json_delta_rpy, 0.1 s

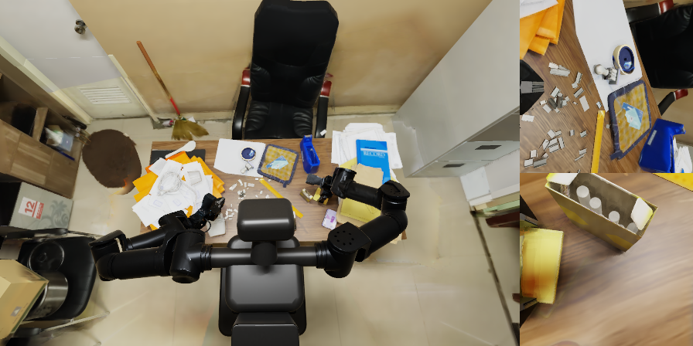R 341 -329 22, -1 11 -99, 94 -34 -5, 69. L 285 194 142, 64 -45 -62, -58 -82 0, 0. Camera -36 10 1388, 35 0 -94, -2 -100 0

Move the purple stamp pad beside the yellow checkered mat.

{"right": {"position": {"x": -6.1, "y": -1.3, "z": 19.2}, "rotation": {"roll": -0.1, "pitch": 0.3, "yaw": 0.1}, "grip": 0.69}}
